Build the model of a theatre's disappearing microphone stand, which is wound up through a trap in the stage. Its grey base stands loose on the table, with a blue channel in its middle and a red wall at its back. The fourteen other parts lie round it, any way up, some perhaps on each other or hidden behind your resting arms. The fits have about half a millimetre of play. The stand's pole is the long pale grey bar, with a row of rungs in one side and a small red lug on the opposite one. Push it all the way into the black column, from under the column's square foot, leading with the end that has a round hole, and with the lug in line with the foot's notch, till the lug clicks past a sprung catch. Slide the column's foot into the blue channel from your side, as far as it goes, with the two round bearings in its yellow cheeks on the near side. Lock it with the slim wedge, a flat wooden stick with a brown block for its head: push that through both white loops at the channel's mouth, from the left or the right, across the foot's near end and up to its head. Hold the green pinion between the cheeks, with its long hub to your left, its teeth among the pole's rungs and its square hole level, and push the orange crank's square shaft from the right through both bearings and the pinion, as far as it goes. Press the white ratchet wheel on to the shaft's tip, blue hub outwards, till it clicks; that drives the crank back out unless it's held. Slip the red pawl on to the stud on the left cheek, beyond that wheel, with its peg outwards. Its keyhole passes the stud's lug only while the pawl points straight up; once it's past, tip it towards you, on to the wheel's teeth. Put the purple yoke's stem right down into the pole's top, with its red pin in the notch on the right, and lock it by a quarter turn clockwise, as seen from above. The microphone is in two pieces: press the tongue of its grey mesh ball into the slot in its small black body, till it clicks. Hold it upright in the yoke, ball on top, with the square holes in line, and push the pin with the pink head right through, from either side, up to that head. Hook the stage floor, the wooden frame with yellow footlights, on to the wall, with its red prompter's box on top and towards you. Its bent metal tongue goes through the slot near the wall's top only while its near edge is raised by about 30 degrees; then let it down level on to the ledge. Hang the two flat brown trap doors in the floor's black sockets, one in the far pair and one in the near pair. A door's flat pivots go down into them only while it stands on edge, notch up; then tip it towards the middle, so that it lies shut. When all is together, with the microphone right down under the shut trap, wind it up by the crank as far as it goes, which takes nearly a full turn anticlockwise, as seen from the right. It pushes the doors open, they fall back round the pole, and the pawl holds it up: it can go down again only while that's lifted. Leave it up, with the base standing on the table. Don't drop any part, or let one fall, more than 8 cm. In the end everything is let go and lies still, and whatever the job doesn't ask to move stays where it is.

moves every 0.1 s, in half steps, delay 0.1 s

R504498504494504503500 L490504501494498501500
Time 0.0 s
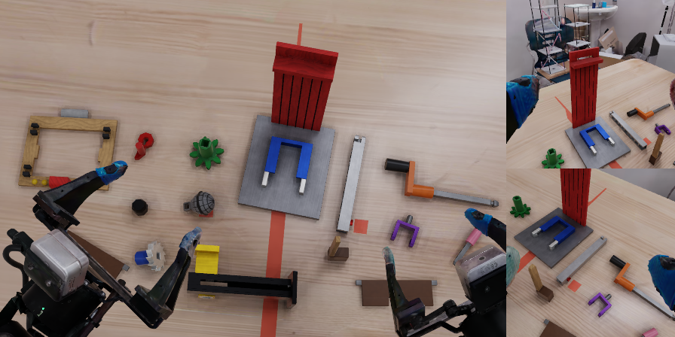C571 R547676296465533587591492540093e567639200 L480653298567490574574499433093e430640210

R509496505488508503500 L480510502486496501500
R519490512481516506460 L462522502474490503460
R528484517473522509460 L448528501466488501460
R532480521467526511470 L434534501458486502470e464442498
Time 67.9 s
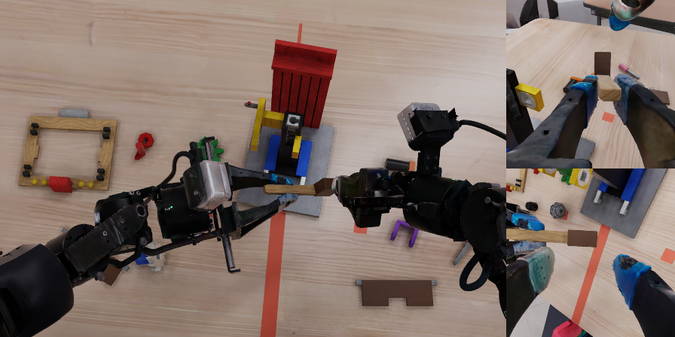C571 R529684311448576538585550516043e577648239 L514688309598503521521499402011e437652265

hold
L500496502
L500496502
hold
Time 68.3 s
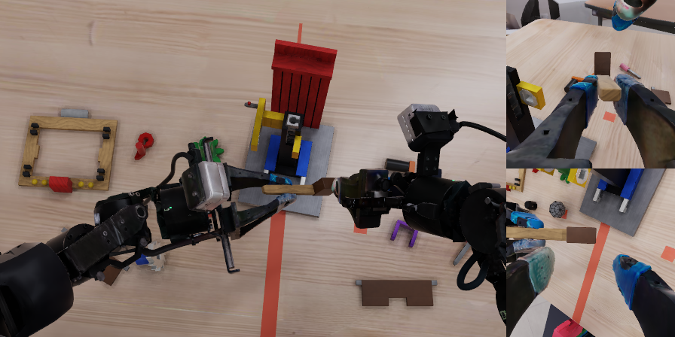C571 R529684311447576538585551516043e576649238 L514688309598503521521499402011e437652266

hold
hold
hold
R488510505500502498500
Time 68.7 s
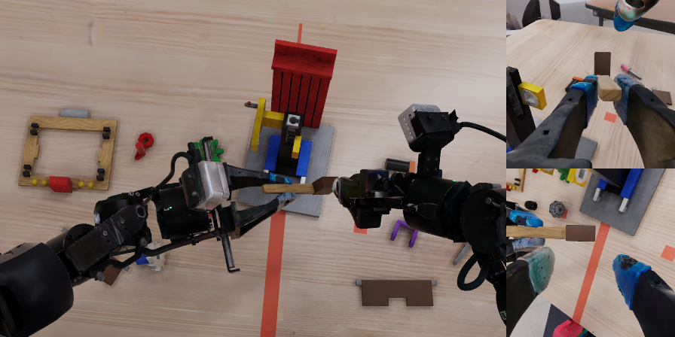C571 R529684310448576538585551516043e575649238 L514688309598503522522499402011e437652266

R481516510
R477518510498502498500
R487514513
R493508511
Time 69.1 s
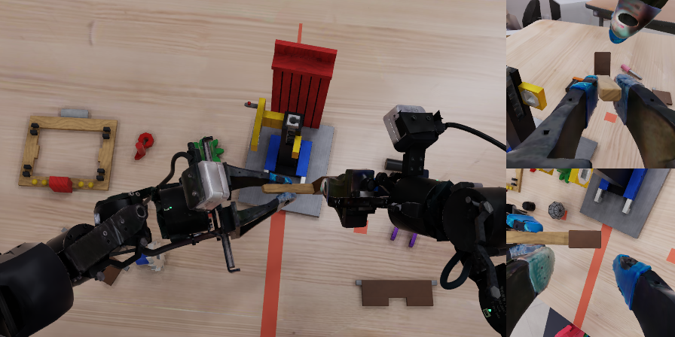C571 R525687312449577538586550515043e573651240 L514688309598502522522499402010e437652266

R495508509
R495510511
R493512511
R493512511
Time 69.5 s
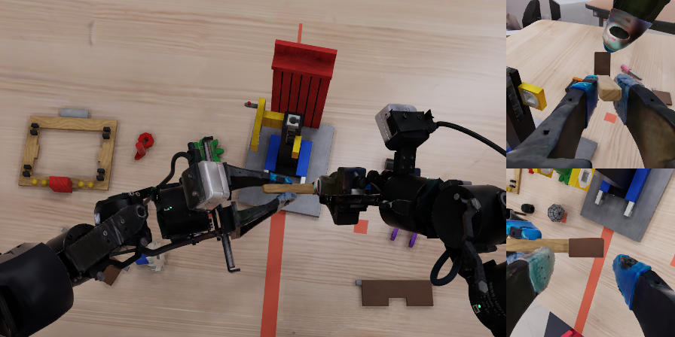C571 R524689313449577538586550514043e571652241 L514688309598502522522499402010e437652266

R493512511
R495508509
R499502506502502500460
R500500504502502500460
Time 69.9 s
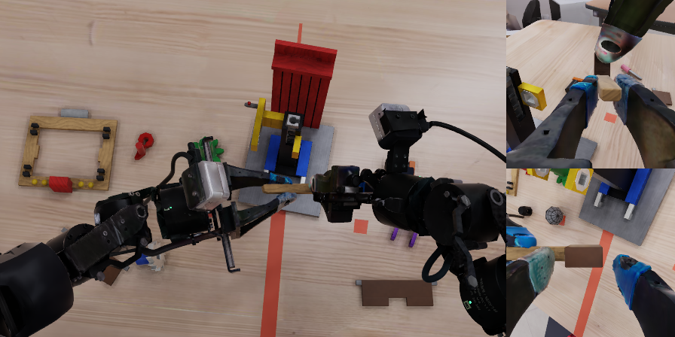C571 R523690314449577538586550514028e570653242 L514688309598502522522499402010e437652266

R500500502500502500472
R500500504500500500475
R500500504500500500475
R500500502500500500475
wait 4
L500500500500500500514
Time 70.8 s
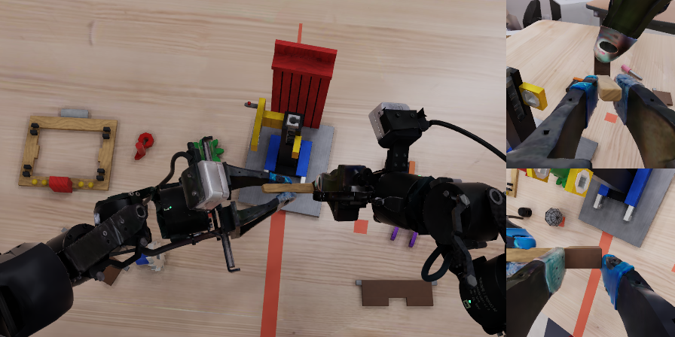C571 R523690314449577538586549514025e570653242 L514688309598502522522499402010e437652266

L500500500500500500512
L500500500500500500509
hold
hold
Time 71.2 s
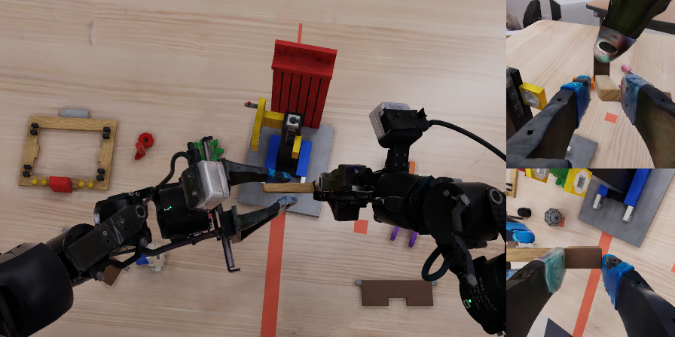C571 R523690314449577539586549514025e570653242 L514688309598502522522499402021e437652266

hold
L488500497
L476500496
L471500495
L475504494
L481502494
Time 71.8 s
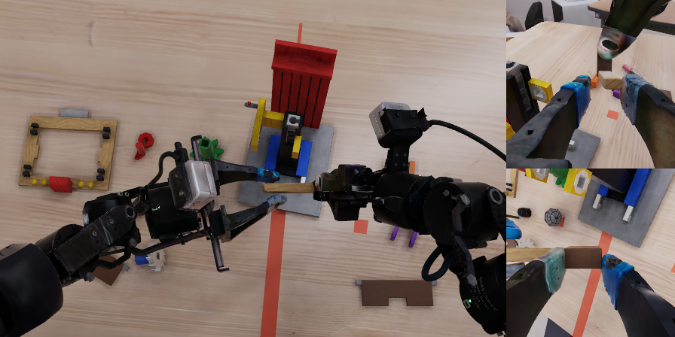C571 R523690314449577539586549514025e570653242 L510687309597501522522500402021e435651265

L483502494
L483504494
L483502494
L483502496
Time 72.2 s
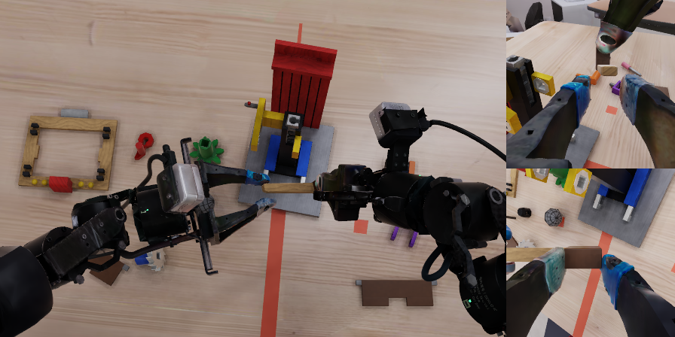C571 R523690314449577539586549514025e570653242 L507687308597501522522500403021e433650265

L489504495
L498504496
L500504496
hold
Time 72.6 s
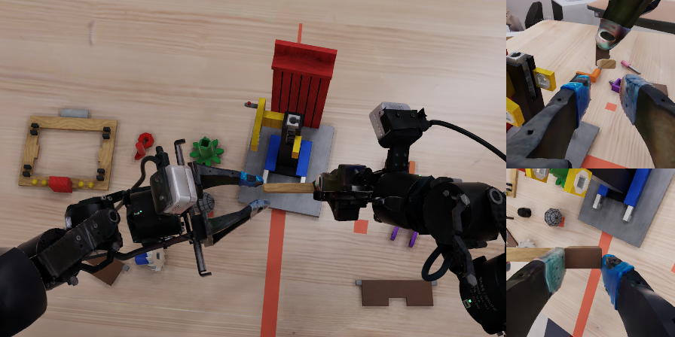C571 R523690314450577539586549514025e570652242 L506687308597501522522500402021e433650264

hold
R508490503501504494490
R515480505501508488490
R529476509502514476490
R545480511501522466490
R552512513502524462490
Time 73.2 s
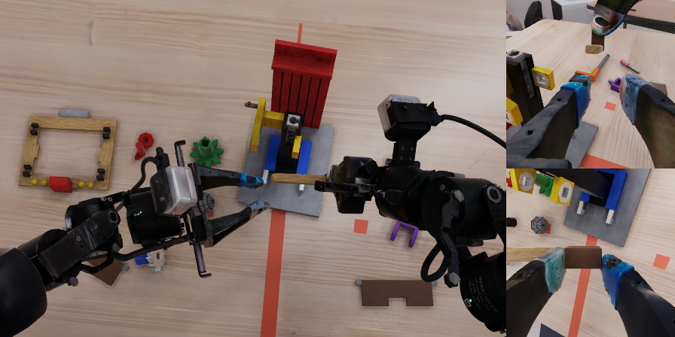C571 R530687316468584544594535502025e571652243 L506687308598502522522500402021e433650264

R552542513502524462490
R547578509498524464490
R543598510499522468490e449532495
R533606505497518474490e439536490
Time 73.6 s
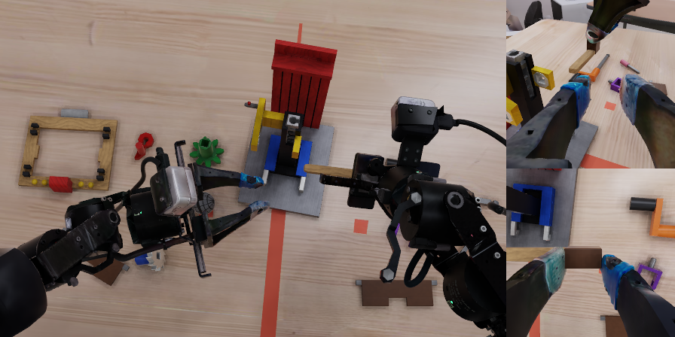C571 R540698320499587550599508486025e568653245 L506687308598502522522500402021e433650264

R521608494494516482490
R512586495495510488490
R504570496497506492490
R496544498e462514498
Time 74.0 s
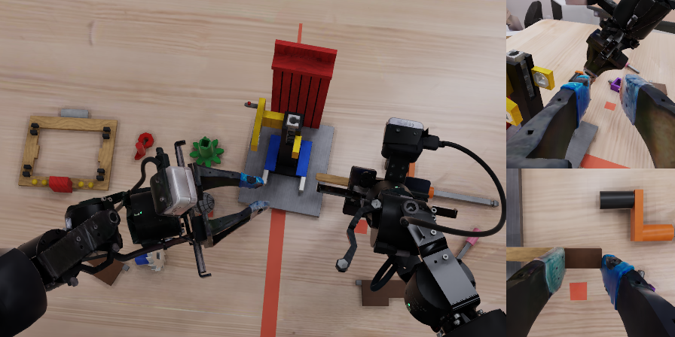C571 R543715321511587548597500477025e558658245 L506687308598502522522500402021e433650264

R491528495e467512495
R495514494
R501510494
R502504496
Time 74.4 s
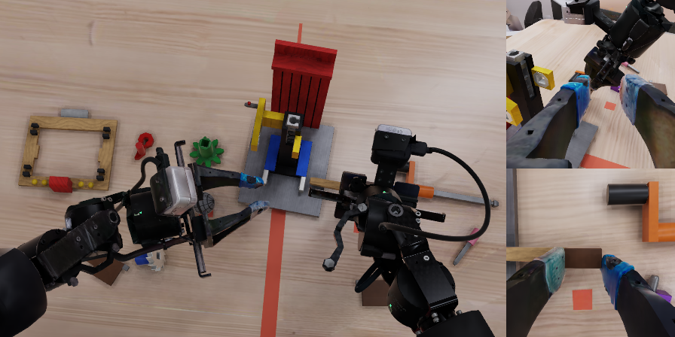C571 R542718321512587548597499477025e554660245 L506687308598502522522500402021e433650264

R502502496
R500502498
R502504496
hold
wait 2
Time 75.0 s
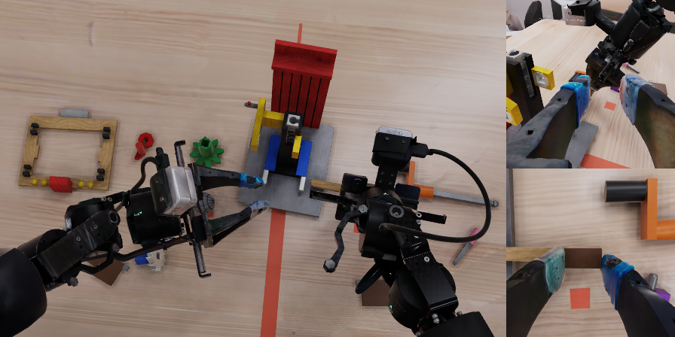C571 R542719320512587547597499477025e554660245 L506687308598502522522500402021e433650264

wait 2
R498504500498500496490
R494506501497500492490
R492508501
R492504503
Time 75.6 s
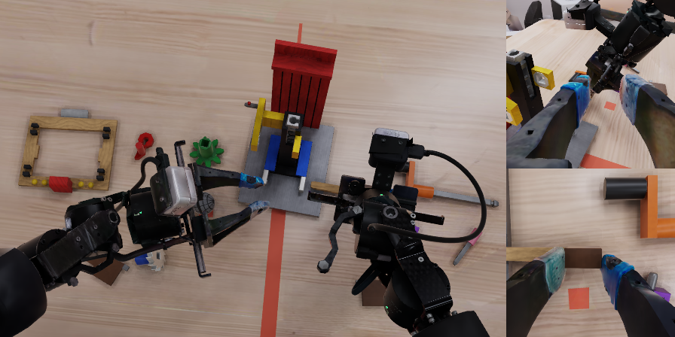C571 R541720320514587546597496478025e553660245 L506687308598502522522500402021e433650264

hold
Re488504497
Re488504497
R500504498
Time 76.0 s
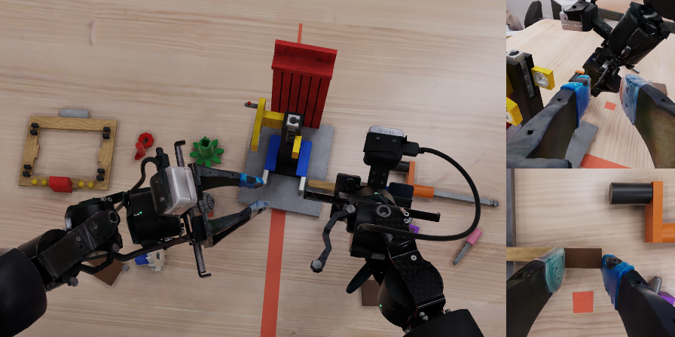C571 R541719321515587548597496478025e551660245 L506687308598502522522500402021e433650264

R502506496
hold
hold
hold
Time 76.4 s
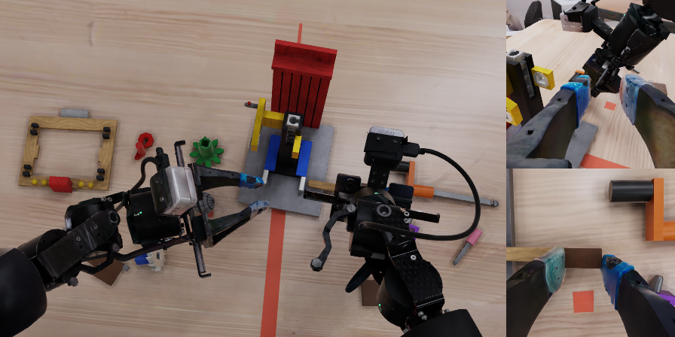C571 R541720321515587547597496477025e551660245 L506687308598502522522500402021e433650264

R496500500
R492502501
R488502501500500502490
R488504501
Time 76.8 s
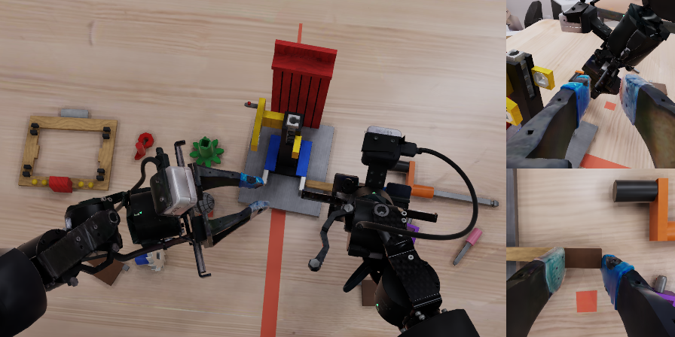C571 R540720321514587547597496478025e550660245 L506687308598502522522500402021e433650264

R488504503
R488504503500500502490
R492502501e487504495
R496502500e487502495
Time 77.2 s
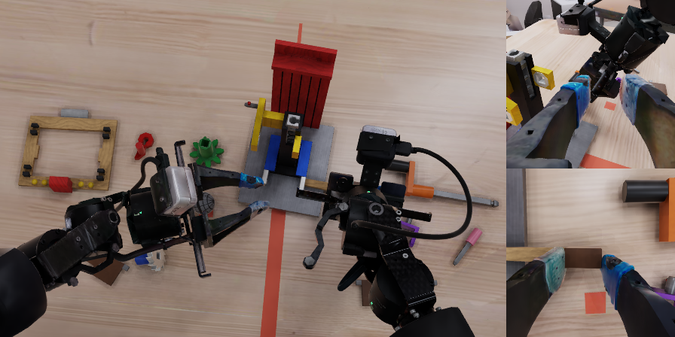C571 R538720321514587547597496478025e549661246 L506687308598502522522500402021e433650264

R494504499
R496502498
R496502498
R496502498
